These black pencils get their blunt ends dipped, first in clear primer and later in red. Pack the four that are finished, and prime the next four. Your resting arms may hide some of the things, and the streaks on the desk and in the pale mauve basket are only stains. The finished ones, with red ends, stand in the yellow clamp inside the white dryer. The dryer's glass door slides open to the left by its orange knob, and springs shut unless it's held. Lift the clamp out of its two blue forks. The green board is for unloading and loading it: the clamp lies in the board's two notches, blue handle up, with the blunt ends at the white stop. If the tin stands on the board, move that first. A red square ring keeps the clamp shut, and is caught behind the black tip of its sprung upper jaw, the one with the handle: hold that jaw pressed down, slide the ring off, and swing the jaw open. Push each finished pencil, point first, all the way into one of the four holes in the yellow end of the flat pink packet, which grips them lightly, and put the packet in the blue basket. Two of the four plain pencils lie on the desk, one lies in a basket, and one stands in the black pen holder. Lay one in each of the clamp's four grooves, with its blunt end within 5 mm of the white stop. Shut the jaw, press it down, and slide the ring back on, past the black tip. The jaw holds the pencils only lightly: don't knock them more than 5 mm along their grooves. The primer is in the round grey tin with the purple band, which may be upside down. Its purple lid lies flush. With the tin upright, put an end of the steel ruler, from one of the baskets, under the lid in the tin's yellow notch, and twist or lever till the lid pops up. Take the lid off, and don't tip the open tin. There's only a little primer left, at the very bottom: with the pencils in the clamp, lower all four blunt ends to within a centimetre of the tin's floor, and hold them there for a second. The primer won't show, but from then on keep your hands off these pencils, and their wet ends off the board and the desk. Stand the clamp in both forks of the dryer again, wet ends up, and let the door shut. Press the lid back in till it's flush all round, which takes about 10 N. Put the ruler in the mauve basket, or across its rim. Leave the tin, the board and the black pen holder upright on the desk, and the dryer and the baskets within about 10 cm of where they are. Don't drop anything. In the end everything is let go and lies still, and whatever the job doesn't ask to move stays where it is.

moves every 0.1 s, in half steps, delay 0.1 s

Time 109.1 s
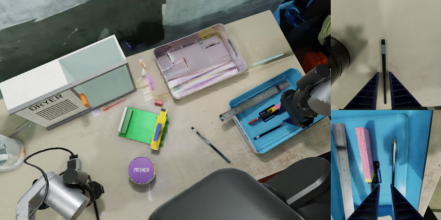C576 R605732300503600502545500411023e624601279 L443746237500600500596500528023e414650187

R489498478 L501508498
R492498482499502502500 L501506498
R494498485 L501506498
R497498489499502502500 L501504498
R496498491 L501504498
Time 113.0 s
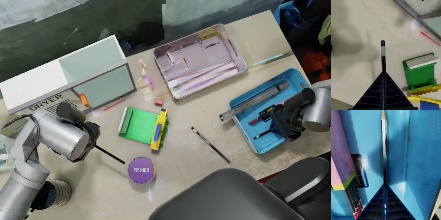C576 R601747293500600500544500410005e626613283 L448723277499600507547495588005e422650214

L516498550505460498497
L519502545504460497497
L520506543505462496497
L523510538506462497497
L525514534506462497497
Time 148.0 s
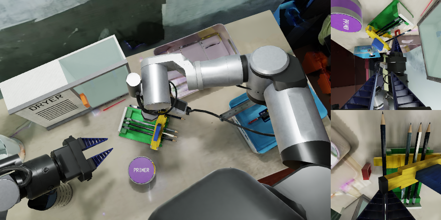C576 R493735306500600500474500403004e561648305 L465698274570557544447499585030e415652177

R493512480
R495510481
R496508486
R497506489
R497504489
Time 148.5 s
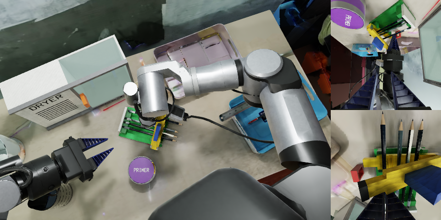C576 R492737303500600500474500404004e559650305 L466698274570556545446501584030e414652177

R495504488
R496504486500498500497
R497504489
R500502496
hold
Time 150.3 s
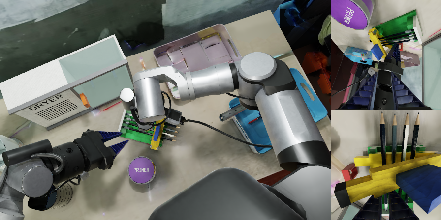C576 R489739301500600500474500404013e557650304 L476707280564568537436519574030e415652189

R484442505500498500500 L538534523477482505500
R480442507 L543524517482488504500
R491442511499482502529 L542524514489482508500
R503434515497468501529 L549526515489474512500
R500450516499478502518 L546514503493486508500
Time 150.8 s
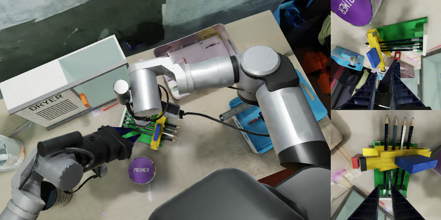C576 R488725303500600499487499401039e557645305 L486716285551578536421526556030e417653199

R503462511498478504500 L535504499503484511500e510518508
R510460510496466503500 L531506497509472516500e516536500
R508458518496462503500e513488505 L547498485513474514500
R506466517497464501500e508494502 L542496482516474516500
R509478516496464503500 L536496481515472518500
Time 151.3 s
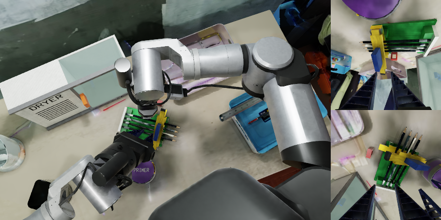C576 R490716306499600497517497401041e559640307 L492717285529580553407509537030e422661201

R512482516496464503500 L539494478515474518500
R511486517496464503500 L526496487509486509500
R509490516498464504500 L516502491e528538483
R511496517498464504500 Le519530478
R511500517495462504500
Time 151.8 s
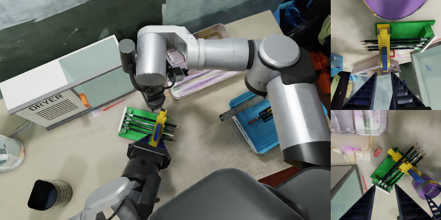C576 R492714309499600494547495412041e561639308 L498716282517578561404499527030e431673202

R511506517495464504500 L498498504
R512512516498466504500
R511518513498464504500
R513522514495464504500 Le509512489
R513532514495464504500 Le510514490
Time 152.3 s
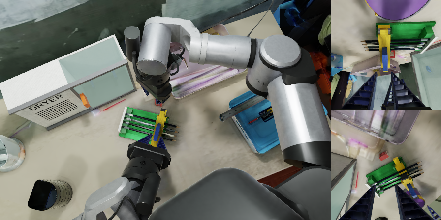C576 R495717313498600491576496435041e562640308 L498716282517578561404500527030e432675200

R513536514496464503500
R512546511496464503500
R510546510497470505500
R508536507498480504500
R506530506499486502500e493522492
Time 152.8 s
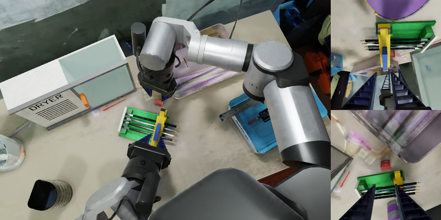C576 R498727317497599488593498463041e560644306 L498716282516578561404500526030e433676199

R503528504497486501500
R504524502497490501500
R503518504499492502500
R504516502499494502500
R504514500500494500500
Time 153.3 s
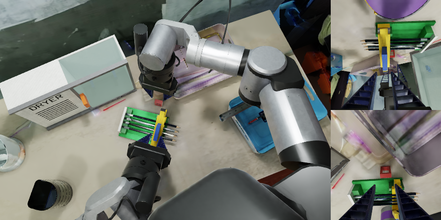C576 R499732318497599487596499472041e559648305 L497716282516578561404500526030e433676199

R502514501500494500500
R502514501499494502500
R502514501497496501500 Le504506493
R502510501 Le504506493
R499504497
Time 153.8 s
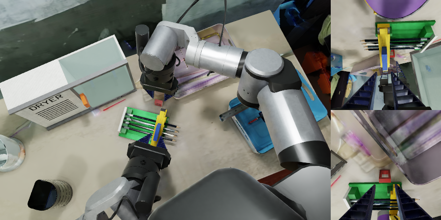C576 R500735319497599487597500477041e558649304 L497716282516578561404500526030e434677199

hold
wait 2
R498522495500498500500 L502528513
R498546492 L504554525
R502540492 L503550515
R503532495 L504536514
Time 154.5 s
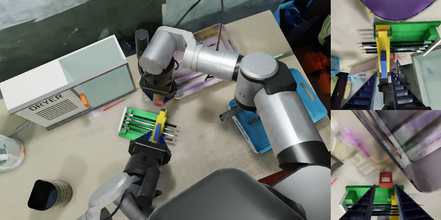C576 R499740317497599486597500478041e556651303 L498722286516577561403500526030e436679199

R499532497 L509534521
R502524496500500500479 L507524513500500500470e517514498
R502508501500500500479 L501510503500500500470e508508493
R501500503500500500487 L500502500498500499483
R501500503500500500493 L500500500498500499490
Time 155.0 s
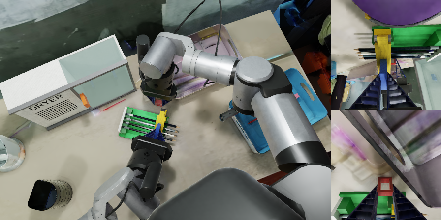C576 R499745317497599486597500477028e555654302 L499727289516577561403500526012e438681199

R501500503500500500493 L500500500500500500490
R501500503502500501493 L500500500500500500490
hold
hold
L503506504489500503490
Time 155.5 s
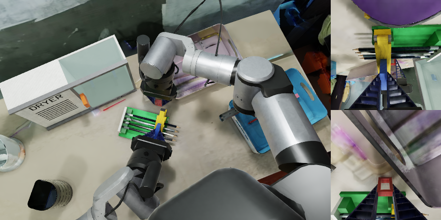C576 R499745317496599486597500478028e556654302 L499727289516578561403500526012e439680201

L503510506478500506490
L503512511476502507490
L501512510476502507490
L501512510476500507490
L501514510476500507490e533490552
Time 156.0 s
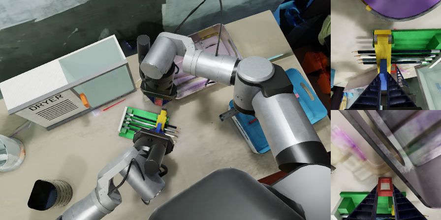C576 R499745317496599487597500478028e556654302 L499730290512590543404500526012e443677213

L501514510476500507490e534488551
L500514509476500507490
L499508506485500506490
L499508506488500505490
L500510504486500504490
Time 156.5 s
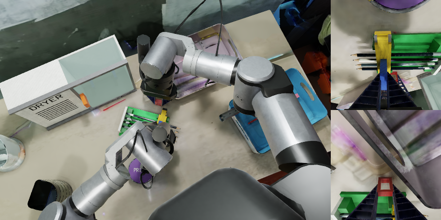C576 R499745317496599487597500478028e556654302 L500733292507596527404500527012e449674223

L498510504486498504490
L497510501492498502490e500478521
L498512499e491482513
L497512496
L497510496
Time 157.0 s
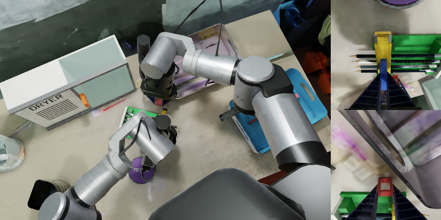C576 R499745317496599487597500478028e556654302 L500734292506598521403500526012e450671228

L496510495
L497510494
L497510494
L497510494
L496510495
L496510495
L497510494
R505486496 L497510494
R510474494 L497510494
R514476487500502500490 L496510495
R514486483 L496510495
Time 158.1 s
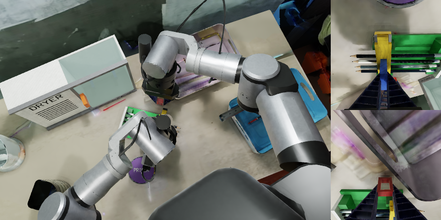C576 R501742316497599487597500476028e559653303 L500734293506598521403500526012e450671228

R515494485 L497510494
R511494488 L497510494
R507496492 L497510494
R504496493 L496510495
R505496491 L496510495
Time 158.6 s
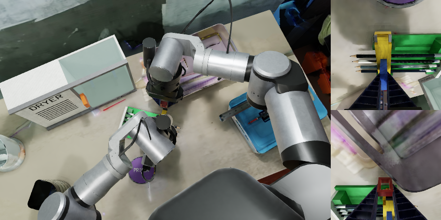C576 R504741314497599487597500476028e564652304 L500734293506598521403500526012e450671228

R506496489 L497510494
R506496489500502500490 L497510494
R502496492 L497510494
R500496496 L497510494
L497510494
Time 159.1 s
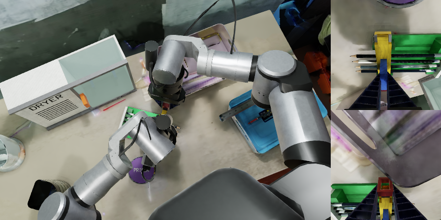C576 R506740312497599487597500475028e567652305 L500734293506598521403500526012e450671228

L497510494
L497510494
L497510494
L496510495
L497510494
L497510494
R497500496 L497510494
R498500495 L497510494
R498500492 L497510494
R497500489 L497510494
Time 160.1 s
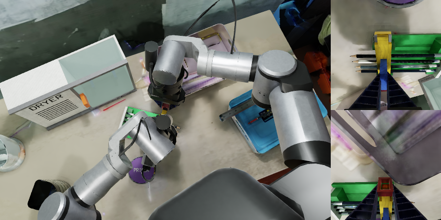C576 R505740311496599487597500475028e567652305 L500734293506598521403500526012e450671228

R498502487 L497510494
R497502485 L497510494
R496502486 L497510494
R495502488 L497510494
R497500489 L497510494
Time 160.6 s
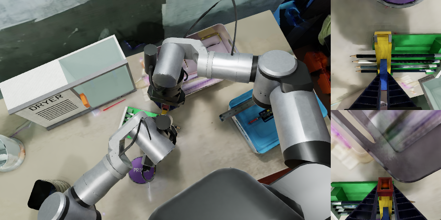C576 R505740311497599488597500474028e567652305 L500734293506598521403500526012e450671228

R497500489 L497510494
R497500489 L497510494
R497500489 L497510494
R497500489 L496510495
R497500489 L496510495
R496502491 L497510494
R498504492 L497510494
R498504487 L497510494
R497502489 L497510494
R498502492 L497510494
R499502497 L497510494
L497510494
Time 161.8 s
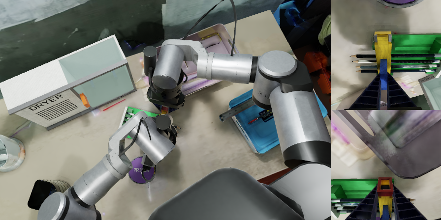C576 R505740309496599487597500475028e567652305 L500734293506598521403500526012e450671228

L497510494
L497510494
L497510494
L497510494
L497510494
L497510494
R498500492 L497510494
R496500486 L497510494
R495500484 L497510494
R495500484 L497510494
R496500486 L497510494
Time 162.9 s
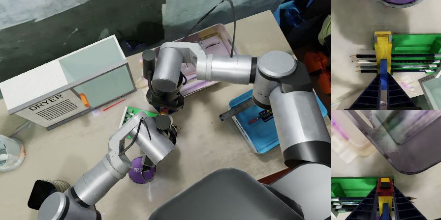C576 R504740307497599487597500475028e567652305 L500734293506598521403500526012e450671228

R496500486 L497510494
R498500492 L497510494
R498500495 L497510494
L497510494
L497510494
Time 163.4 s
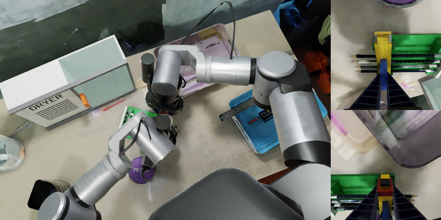C576 R504741305497599487597500475028e567652304 L500734293506598521403500526012e450671228

L497510494
L497510494
L497510494
L497510494
L497510494
R499500497499500502521 L497504496
R499500497499500502521 L499500497
R504470505498500499515 L499500497497500501519
R508438511 L499500497499500502519
R505422519502502501500 L498500499499500502515e491486509
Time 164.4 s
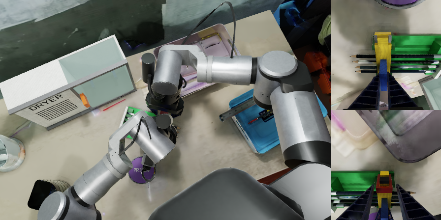C576 R504735304497599486597499475047e570651305 L500734292506598520403500526027e450670228

R502448513 Le491482509
R529466509501510503490 L491478488499504502540
R555468508498518504490 L488456473496506503540
R569468511498522504493 L487442470499508502540
R541478504498514504500 L494460483502506501540
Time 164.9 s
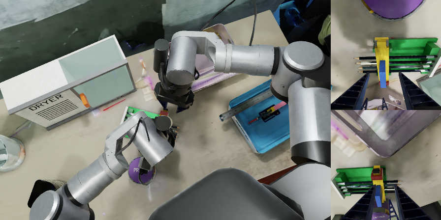C576 R512726306493599486594502466038e579645307 L498729288505598518404500529068e447667229

R543484505498514504500 L486484467496510503530
R556482506497520505500 L479494443491516504514e463476489
R574482511498524504500 L471496432490520506500e456472485
R548488504499516502500e555490483 L481496455494514506500
R548490504496514503500e552490481 L481498455493514505500
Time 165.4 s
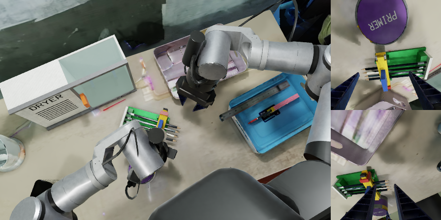C576 R525722307488598485587504451038e597639304 L494725277504599512408499539103e439662226

R561490506495520504500 L476498441491518504500
R576490512496524503500 L470498431490520506500e459472479
R550492505497516501500 L482500449492514502500e468468492
R551494507497516501500 L484498464495512502500
R561494506495520504500 L482498458494514503500
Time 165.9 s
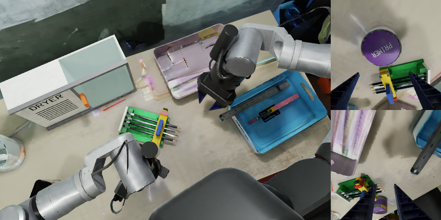C576 R539720308482597484579504438038e610633298 L488725264502600504414499551103e432658222

R578496511495524504500 L480498450493514505500
R549498507497516501500 L490500465495510502500
R551500507497516501500 L497500485497532501500e486470504
R561500506495520504500 L500500496500558500500e489462512
R578504511495522502500 L495500502502562501500
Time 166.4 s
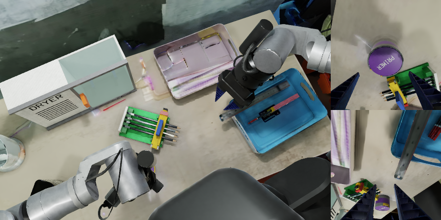C576 R554719309475595483565504424038e620622291 L486724257500600501432500574103e428653221

R552502508496516500500 L496502500499540502500
R544504508496514498500 L496500500499532502500
R538506505497512501500 L498500499500536500500
R540508506497510501500 L498500499500532500500
R534506505497508501500 L498500499499524502500
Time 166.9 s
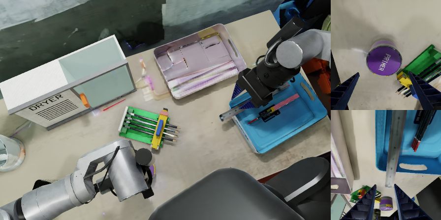C576 R564720310471594482557502418038e623616286 L486724257500600500460500592103e427650222

R528506507498508499500 L498500499499520502500
R523504504498508499500 L500502500500516500500
R519502503 L500502500500512500500
R518502505500504500500 L498500499500512500500
R516502504 L498500499500512500500
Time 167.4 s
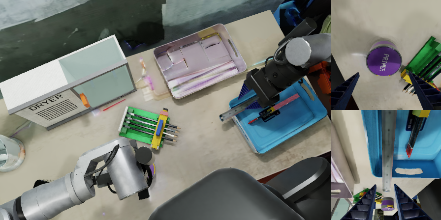C576 R569721310470594482552501414038e624614285 L486725257500600500475500597103e427649223

R517502502498504499500 L498500499500510500500
R517502502 L498500499500510500500
R512500502 L498500499499506502500
R508500502
R504498502
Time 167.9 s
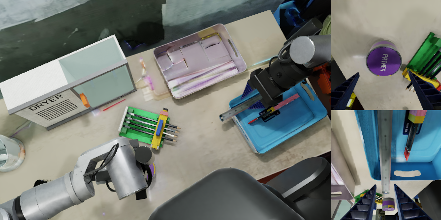C576 R572722311469593482550500413038e624614285 L485724257500600500482500598103e427648223

hold
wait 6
R496526498500502500500 L498522499
R491548495 L498538499
R489552491499502502500 L499542497
R489540496 L501536498
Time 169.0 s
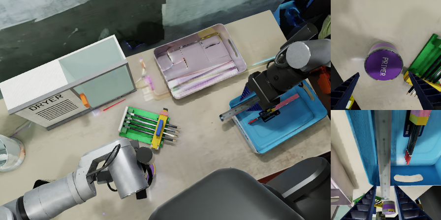C576 R571728310469593482549499413038e624618286 L485729257499600500482500598103e427650222

R490532497 L499532497
R490526497 L499526497
R494516499 L501516498
R496506500499500502463 L501514498
R497502501500500500463 L500514500
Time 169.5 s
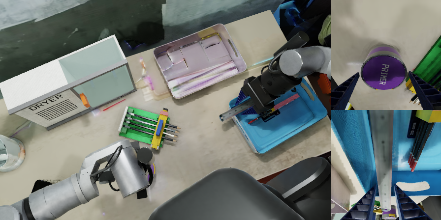C576 R570734309469593482549499413031e624624286 L485735257499600500482500598103e428653222

R497502501500500500476 L501516498
R497500501500500500476 L503514499e503516490
R497500501500500500476 L501514498e501516489
L502512501
L501508503
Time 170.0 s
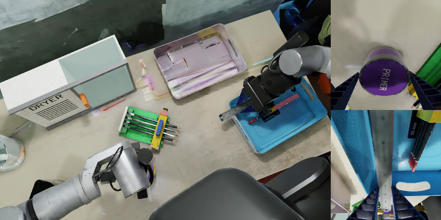C576 R570734309469593482548499413025e624624287 L485739256499600500482500598103e429656221

L500506500501500498468
L501504498501500498468
L499502497500500500479
L498502499500500500481
L498502499500500500481
L499502497500500500481
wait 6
R494478494504500493490
R487454491508500486490
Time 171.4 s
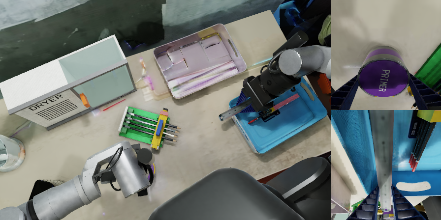C576 R569734309470594482548499412025e624623287 L485739257500600500482500598091e429656220

R481440497513498480490
R480442498517498473490
R456466494513502480490
R429486495509506489490
R432496495503508495490
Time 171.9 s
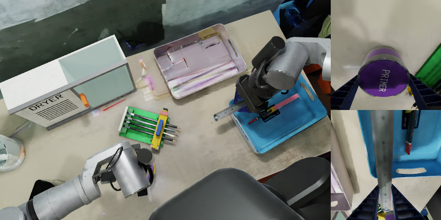C576 R563724307488599493545499411025e622616288 L485739257500600500482500598091e429656220

R439500487504508497490
R442508473504510497490
R437510461501510498490
R445510456499510497490
R449510451501508498490
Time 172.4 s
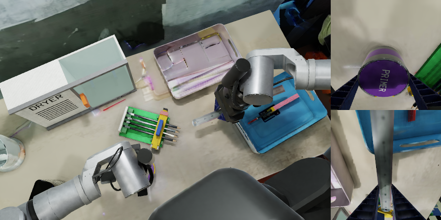C576 R546726300491600496534499406025e616631294 L485739257500600501482500598091e429656220

R453510449501508498490
R456510444500508500490e473560508
R459510441500508500490e472562505
R463510438498510499490
R469510437499508497490
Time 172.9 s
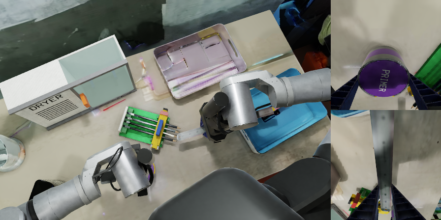C576 R536729287492600497526499404025e609643296 L485739257500600501482500598091e429656220

R470508435501508498490
R473508433501506498490
R478508437501504498490
R483506445500504500490
R487504457500504500490
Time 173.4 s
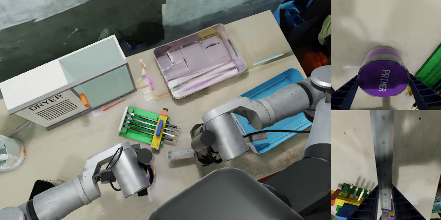C576 R528731270493600498519500402025e598657296 L485739257500600501482500598091e429656220

R492504468
R489506478
R484506487
R484506491501502498490
R491504495
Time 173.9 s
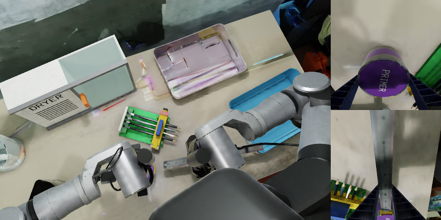C576 R525732264494600498518499402025e592663296 L485739257500600501482500598091e429656220

R492504498
R490504501e487492511
R490504501e484490512
R490504501
R489504499
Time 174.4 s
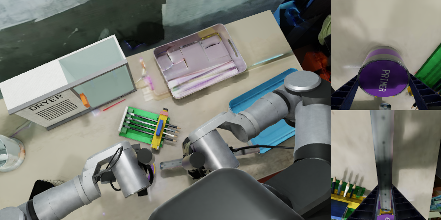C576 R522733263494600499518500402025e588663297 L485739257500600501482500598091e429656220

R494504499
R501502503
R503502504
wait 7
R494502499
R488502498
